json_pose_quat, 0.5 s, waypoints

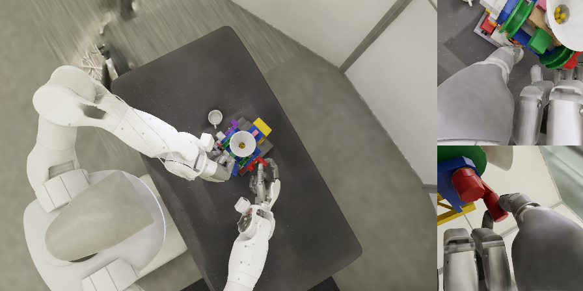R 563 -68 300, 14 92 36, -70 -17 70, 16, tips -45 -86 192, -43 -108 192, -23 -77 97, -4 -81 91, 15 -88 82. L 461 2 309, 69 20 -70, 12 -98 -17, 24, tips -43 81 196, -41 112 195, -21 75 100, -1 76 94, 18 83 84. Camera 385 -87 1322, 8 14 -99, 87 -50 0
{"right": {"position": [0.563, -0.068, 0.300], "rotation": [0.351, -0.161, 0.542, 0.746], "gripper": 0.016, "thumb": [-0.045, -0.086, 0.192], "index": [-0.043, -0.108, 0.192], "middle": [-0.023, -0.077, 0.097], "ring": [-0.004, -0.081, 0.091], "little": [0.015, -0.088, 0.082]}, "left": {"position": [0.461, 0.002, 0.309], "rotation": [0.102, -0.921, -0.023, -0.377], "gripper": 0.024, "thumb": [-0.043, 0.081, 0.196], "index": [-0.041, 0.112, 0.195], "middle": [-0.021, 0.075, 0.100], "ring": [-0.001, 0.076, 0.094], "little": [0.018, 0.083, 0.084]}}

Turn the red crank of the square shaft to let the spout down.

{"right": {"rotation": [0.351, -0.162, 0.542, 0.746], "gripper": 0.008, "thumb": [-0.045, -0.085, 0.192]}, "left": {"position": [0.467, 0.000, 0.302], "rotation": [0.102, -0.920, -0.013, -0.378], "gripper": 0.027}}
